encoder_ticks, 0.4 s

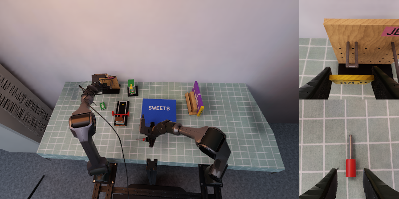R joints 54 106 -59 32 26 -59, 188 68 63, 2 45 -89, 100 -4 0, 29. L joints 13 115 -77 -45 16 50, 523 375 126, 71 0 -70, 1 -100 1, 46. Camera -126 20 1053, 50 3 -86, 2 -100 -2
2665,3255,1377,2408,2347,1378,29,2200,3352,1171,1536,2228,2612,46

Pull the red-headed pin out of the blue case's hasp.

2665,3255,1377,2408,2347,1378,30,2192,3376,1131,1582,2230,2558,41
